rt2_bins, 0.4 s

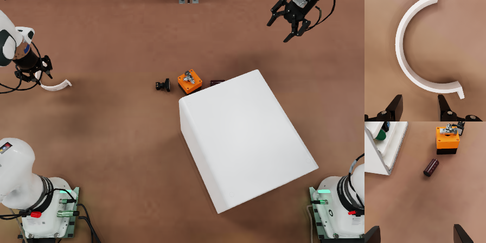R 576 -323 207, -32 48 -82, 84 55 0, 89. L 463 605 94, -3 -2 -100, 57 -82 0, 46. Camera -112 18 1019, 38 2 -93, 0 -100 -2

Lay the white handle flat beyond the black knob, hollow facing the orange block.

0 128 128 128 128 128 128 0 129 146 129 129 128 151 126
